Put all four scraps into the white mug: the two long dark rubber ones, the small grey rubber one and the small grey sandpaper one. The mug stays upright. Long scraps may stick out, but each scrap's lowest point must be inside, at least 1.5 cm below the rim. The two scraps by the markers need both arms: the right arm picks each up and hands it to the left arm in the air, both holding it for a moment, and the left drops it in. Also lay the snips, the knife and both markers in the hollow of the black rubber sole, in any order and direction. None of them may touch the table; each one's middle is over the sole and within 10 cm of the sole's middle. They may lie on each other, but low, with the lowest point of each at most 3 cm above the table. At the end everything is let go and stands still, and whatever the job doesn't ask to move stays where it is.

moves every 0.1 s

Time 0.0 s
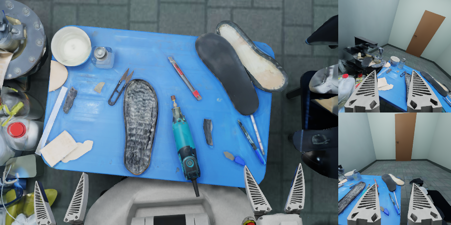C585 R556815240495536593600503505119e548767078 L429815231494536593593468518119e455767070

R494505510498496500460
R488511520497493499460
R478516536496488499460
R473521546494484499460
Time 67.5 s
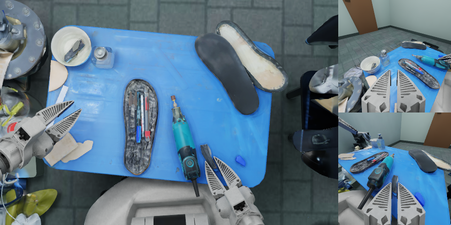C585 R523864240461561570588500548018e582792103 L434831275554564554570500429021e377774146

hold
hold
hold
hold
hold
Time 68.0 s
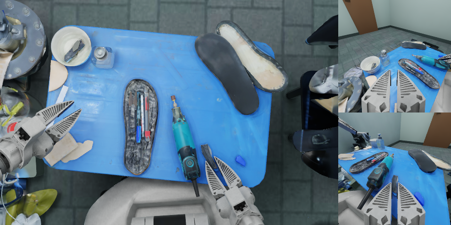C585 R523864240462560570588501548018e583791103 L434831275554564554570500429021e377774146

R500487499502495498509 L506501499501504502518
R499473499503490497500 L513501498502507504519
R498453500506483495500 L520500497505511507511
R495441499508478495500 L526499496508515509500
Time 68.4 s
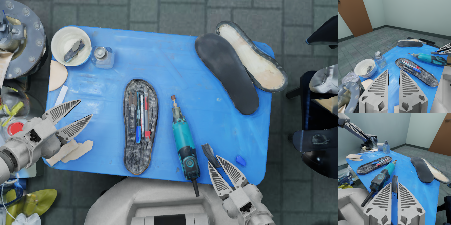C585 R524851241454558567579492561019e592788106 L441833273556566550561508421039e377773148

R485447503508475494500 L529499496509517510500
R475456509508474493500 L529498496509516509500
R468470522508474491500 L529497496510516508500
R463483530508474489500 L530498496510516508500
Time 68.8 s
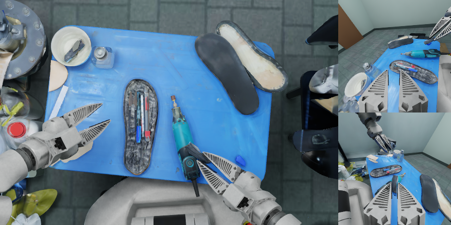C585 R513838244438558552550479584019e606787125 L454833271559567545540524412039e376771152

R462490538510474489500 L531498496511516508500
R462491544512474489500 L531497496512516507500
R462487551515475490500 L531498495512516506500
R462483556517475491500 L530499496512516506500
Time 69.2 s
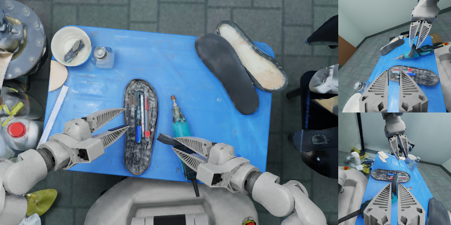C585 R496841255430563534513465593019e609789158 L467834268563566541517540410039e376771156

R466480552515479494500 L525498498511514504500
R470477546513484497500 L521496500509511503500
R478484529509489499500 L513499500506507502500
R484487520506492500500 L509498501505505501500
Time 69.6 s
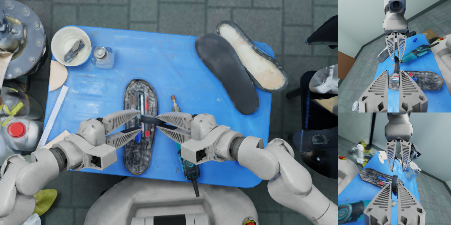C585 R486838268427563527492452588019e602792177 L475834267566564539503550413039e377772158

R491492510503496500500 L503500502503502501500
R496492505
R498496501
R499496501
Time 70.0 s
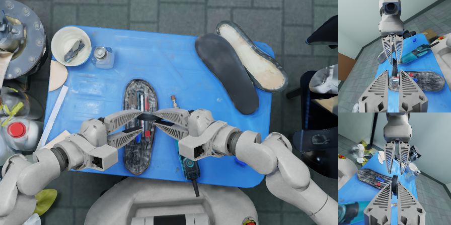C585 R485837269426562527490451587019e600792179 L475834267567564539502551414039e377772159

R499496501
R499497501
R499497500
R499498500
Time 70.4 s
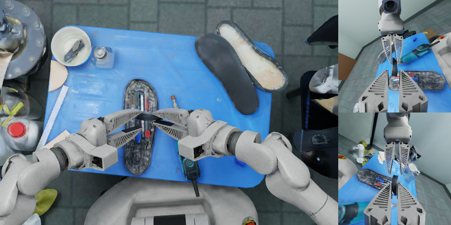C585 R484836269426562527490451586019e600792179 L475834267566564539501551414039e378772159

hold
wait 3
L506505502
L512510504
L512510507
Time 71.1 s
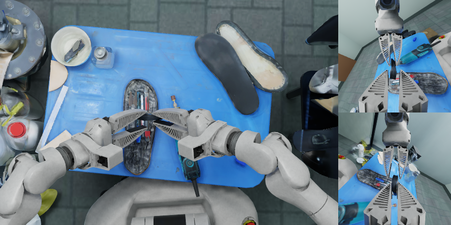C585 R484836270426562527490451586019e600792179 L478836268566564539501551414039e379774160

L511509508
L508507506
L505504504499500500500
L501503503499500500476
